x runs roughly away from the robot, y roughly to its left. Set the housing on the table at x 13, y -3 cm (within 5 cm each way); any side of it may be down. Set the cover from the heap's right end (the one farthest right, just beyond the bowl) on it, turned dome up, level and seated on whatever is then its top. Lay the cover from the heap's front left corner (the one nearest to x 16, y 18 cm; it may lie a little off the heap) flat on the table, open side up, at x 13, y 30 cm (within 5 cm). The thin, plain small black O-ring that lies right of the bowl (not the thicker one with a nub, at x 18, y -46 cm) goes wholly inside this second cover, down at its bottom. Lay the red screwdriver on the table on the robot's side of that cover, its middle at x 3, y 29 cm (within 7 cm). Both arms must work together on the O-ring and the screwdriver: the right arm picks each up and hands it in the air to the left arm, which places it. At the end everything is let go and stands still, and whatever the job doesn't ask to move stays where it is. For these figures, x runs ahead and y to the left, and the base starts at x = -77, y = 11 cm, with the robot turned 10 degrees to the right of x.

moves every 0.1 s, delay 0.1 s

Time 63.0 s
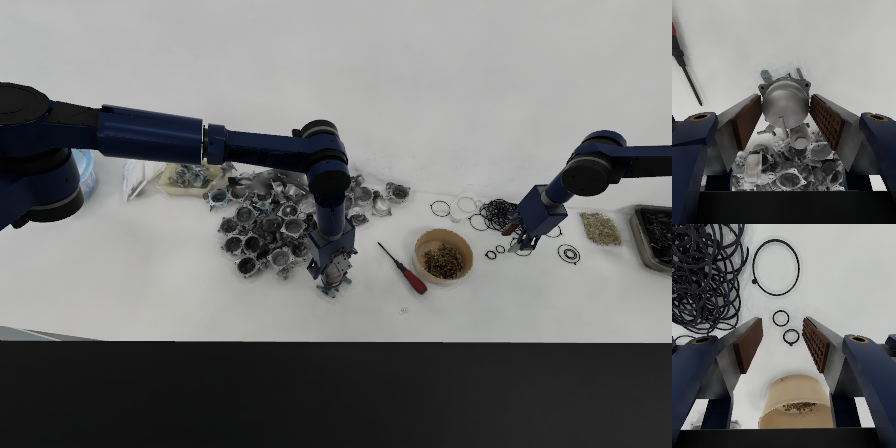C558 R611682349500600500505500400041 L498674323502600501418502443049 E500558

L500510499
L500506499
L500504500
L500504500
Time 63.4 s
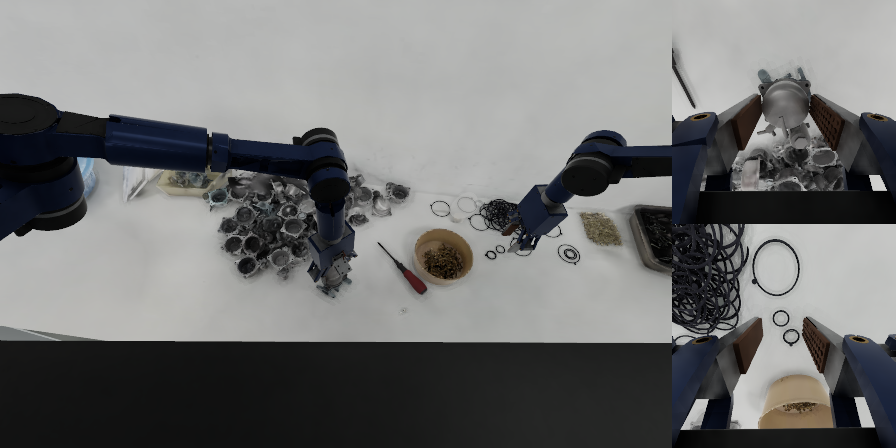C558 R612682349500600500505500400041 L498677323502600501418502443049 E500558

L500503500
L500502500
L500502500
L500501500500500500517
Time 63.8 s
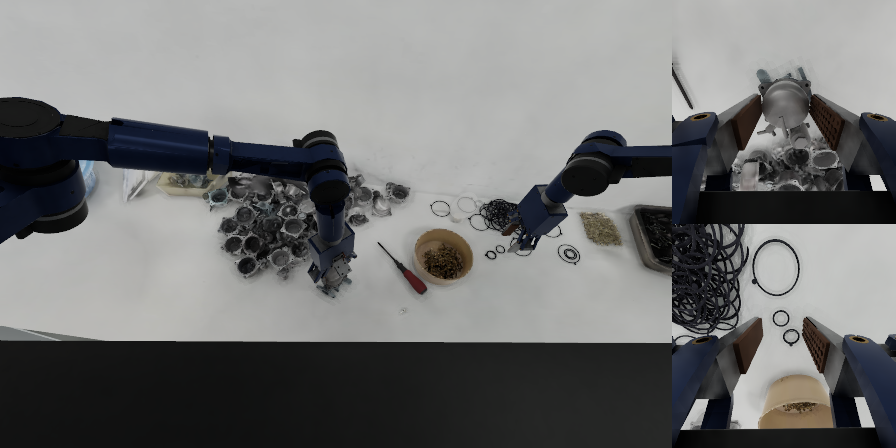C558 R612682349500600500505500400041 L498678323502600501418502443049 E500558

L500500500500500500517
L500500500500500500516
L500500500500500500506
hold
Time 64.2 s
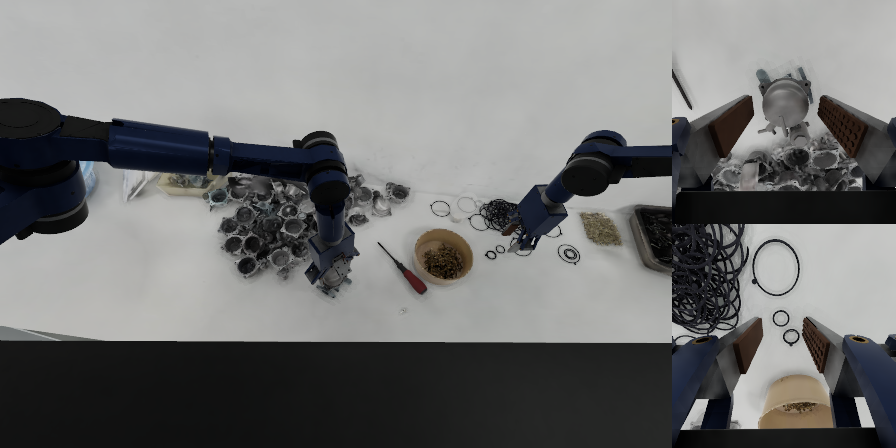C558 R612682349500600500505500400041 L498679323502600501418502443064 E500558

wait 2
L500494500
L500488500
L500486500
L500486501
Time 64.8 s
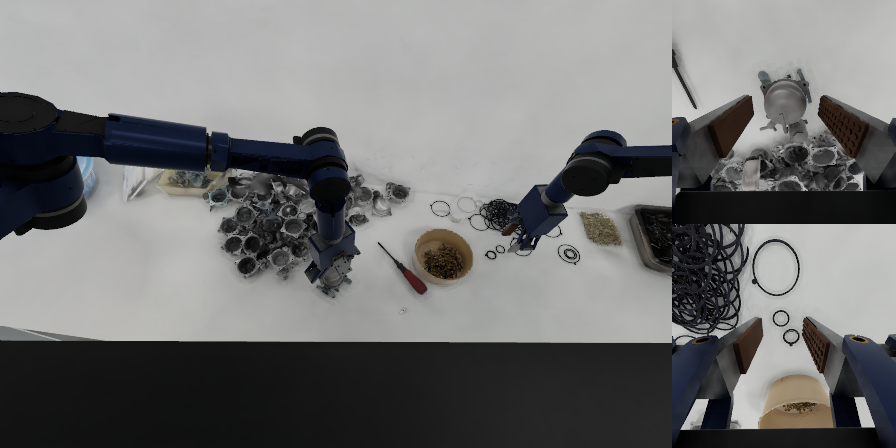C558 R612682349500600500505500400041 L498676323502600500417502444064 E500558

L500486500
L500486501
L500489501
L501494500
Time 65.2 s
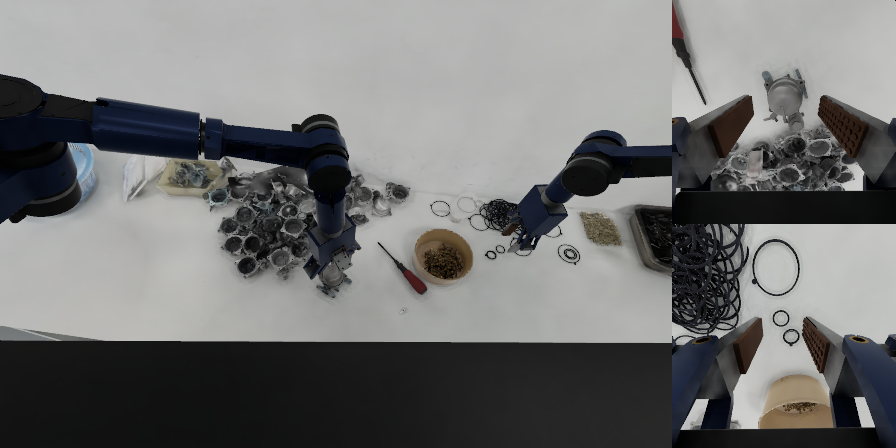C558 R612682349500600500505500400041 L498670323502600501417502444064 E500558

L500498500
hold
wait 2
L496502503
L485505509500498499500
